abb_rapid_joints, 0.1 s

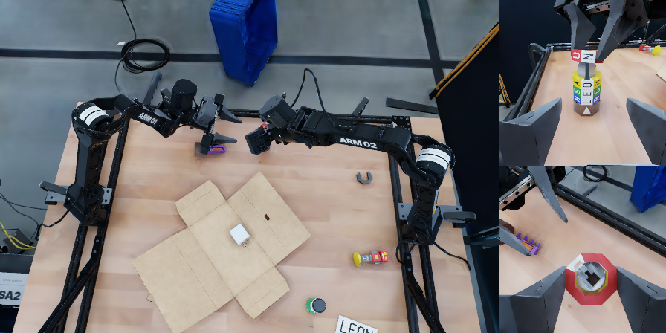R joints -25 113 83 -23 10 25, 260 -22 103, 42 44 -79, 60 -79 -12, 44. L joints 53 123 55 46 60 19, 271 67 76, -16 -97 -20, -99 16 1, 61. Camera -224 7 992, 38 1 -92, 5 -100 1
T_ROB_R: MoveAbsJ [-25.4,113.5,83.3,-22.8,9.8,24.7], vmax, fine, tool0;
T_ROB_R: g_MoveTo 43.6;
T_ROB_L: MoveAbsJ [53.1,123.1,55.0,45.7,60.2,19.4], vmax, fine, tool0;
T_ROB_L: g_MoveTo 61.2;

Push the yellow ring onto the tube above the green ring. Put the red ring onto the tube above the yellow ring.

T_ROB_R: MoveAbsJ [-25.4,116.6,89.0,-28.5,9.7,24.7], vmax, fine, tool0;
T_ROB_R: g_MoveTo 0.0;
T_ROB_L: g_MoveTo 61.8;
